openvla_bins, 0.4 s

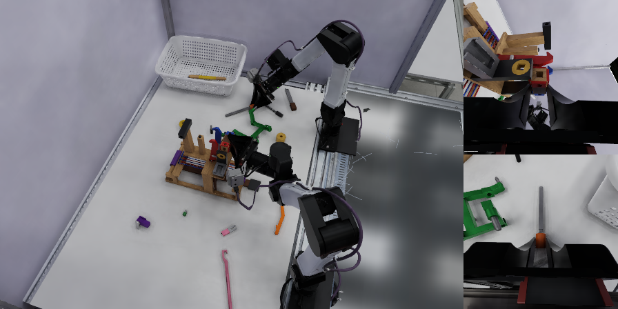R 91 -205 1428, -78 57 27, -37 -76 53, 20. L -4 -39 1065, -89 -35 29, 2 -67 -74, 30. Camera 1074, -1 -57 -82

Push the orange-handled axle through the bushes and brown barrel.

128 128 128 128 128 128 0 128 131 131 141 130 124 0
